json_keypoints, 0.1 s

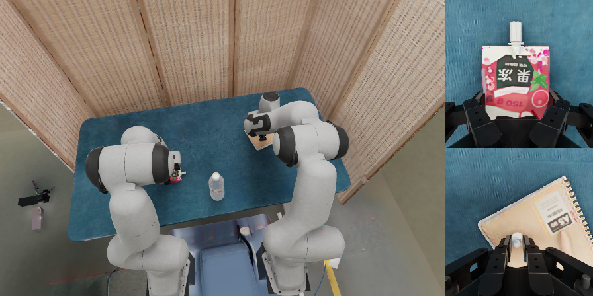R 599 -236 43, 0 0 -100, 100 -9 0, 16. L 419 267 16, 0 0 -100, -99 -10 0, 72. Camera -147 10 1235, 50 -2 -86, -6 -100 -1
{"right": {"points": [599.9, -236.9, 162.6, 581.5, -234.8, 42.7, 617.3, -238.0, 42.5]}, "left": {"points": [418.6, 266.2, 135.5, 373.1, 261.9, 15.5, 464.1, 271.4, 15.5]}}

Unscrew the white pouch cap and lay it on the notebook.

{"right": {"points": [601.3, -235.7, 159.4, 591.4, -234.4, 39.4, 611.3, -236.1, 39.4]}, "left": {"points": [418.8, 266.2, 135.5, 392.8, 264.0, 15.5, 444.4, 269.3, 15.5]}}
